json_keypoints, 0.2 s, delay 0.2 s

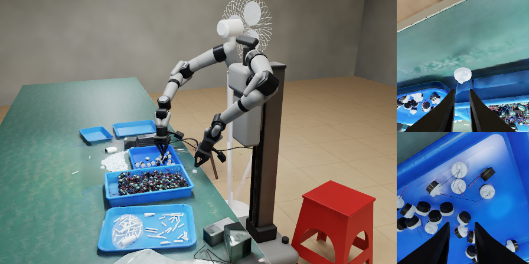R 430 -28 84, -3 3 -100, 54 84 1, 26. L 318 155 74, 37 -20 -91, 45 89 -2, 15. Camera 890 1690 836, -33 -88 -34, -94 35 0
{"right": {"points": [433.8, -32.5, 204.1, 418.1, -47.8, 83.9, 442.8, -9.0, 84.6]}, "left": {"points": [274.1, 179.3, 182.6, 326.4, 170.5, 73.6, 310.3, 138.9, 74.1]}}

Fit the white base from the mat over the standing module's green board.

{"right": {"points": [396.7, -1.9, 197.9, 409.5, -29.1, 79.4, 424.7, 15.4, 80.1]}, "left": {"points": [274.0, 179.2, 182.6, 322.7, 163.5, 73.6, 313.7, 145.7, 74.0]}}
